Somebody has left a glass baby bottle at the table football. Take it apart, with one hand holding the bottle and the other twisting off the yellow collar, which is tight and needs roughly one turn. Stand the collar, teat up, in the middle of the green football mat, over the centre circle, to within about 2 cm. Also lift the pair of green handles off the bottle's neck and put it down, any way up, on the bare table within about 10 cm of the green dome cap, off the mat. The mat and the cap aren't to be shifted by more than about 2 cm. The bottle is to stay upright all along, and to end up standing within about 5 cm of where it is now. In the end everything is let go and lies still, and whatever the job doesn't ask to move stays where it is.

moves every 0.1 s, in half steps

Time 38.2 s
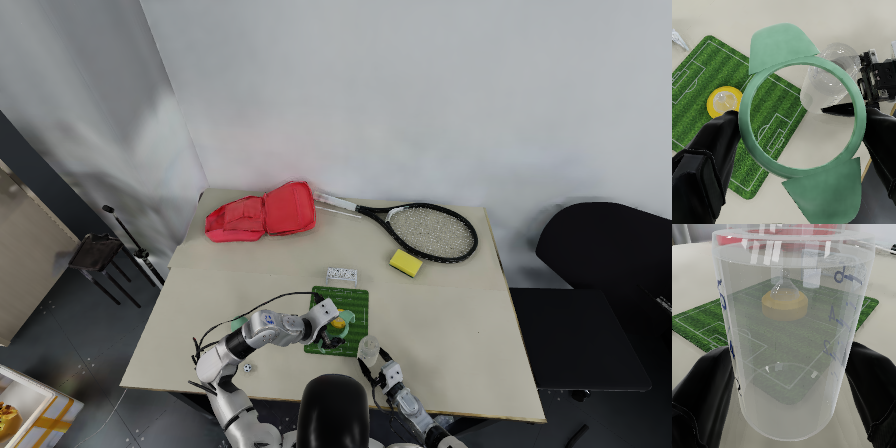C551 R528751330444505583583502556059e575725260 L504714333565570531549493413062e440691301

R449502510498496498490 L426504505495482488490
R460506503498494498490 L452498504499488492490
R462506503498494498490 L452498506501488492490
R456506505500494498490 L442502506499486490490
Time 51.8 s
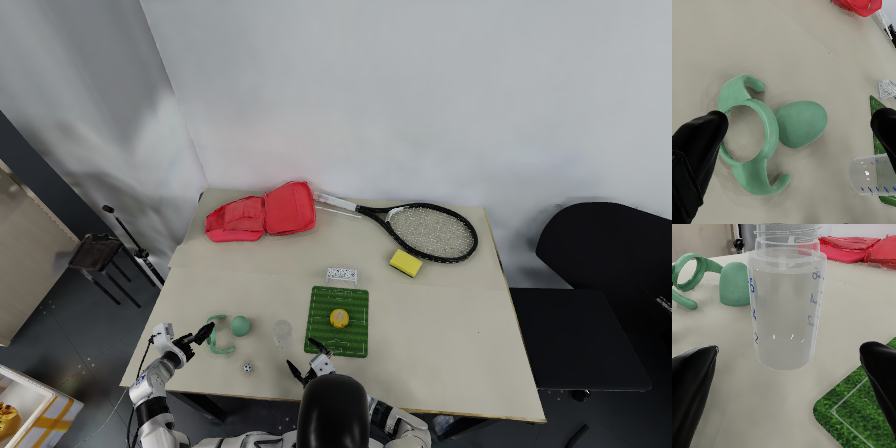C551 R478750330427506569569500573081e552737277 L410735340526548584580440510081e422702266

R513502487 L488476497
R511504487 L490480495
R511502487 L490480497
R511504487 L490480497
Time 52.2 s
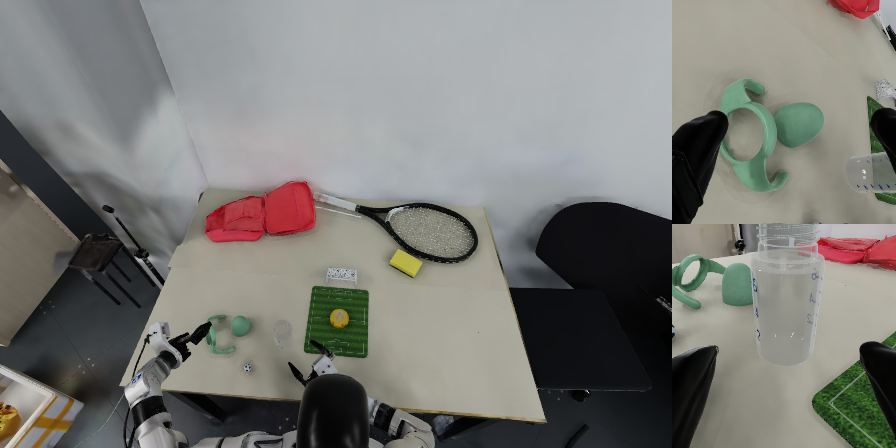C551 R480749329427505568569500573081e554737276 L409733340526549583580441510081e422700266

R509504491 L492484499e500502504
R506506494 L496488500e500506504
R504508496 L496492500
R504508496 L494498498
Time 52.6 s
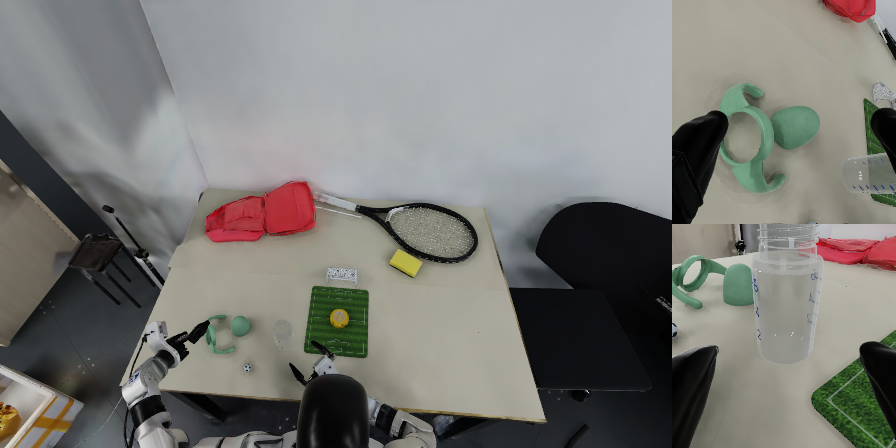C551 R480749328427505568569500573081e555737275 L408731340526548584580440510081e422701267

R504508496 L496498498
R504508498
R504506498
R502504498
